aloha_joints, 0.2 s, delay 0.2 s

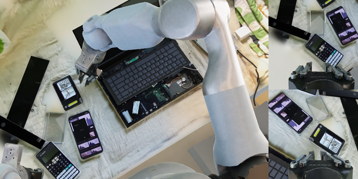R joints -132 -74 61 77 55 9 -35, 525 -51 74, -1 35 -94, 87 46 16, 17. L joints -81 -43 137 -129 -117 31 -15, 334 225 138, 13 -10 -99, -64 -77 -1, 31. Camera 101 11 1225, 25 -17 -95, -55 -83 0
[-1.407, -0.759, 2.388, -2.244, -2.051, 0.545, -0.255, 0.30, -2.309, -1.299, 1.068, 1.342, 0.961, 0.155, -0.616, 0.16]

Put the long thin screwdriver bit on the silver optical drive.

[-1.431, -0.840, 2.445, -2.244, -2.071, 0.470, -0.209, 0.31, -2.368, -1.342, 1.117, 1.230, 0.933, 0.200, -0.671, 0.16]
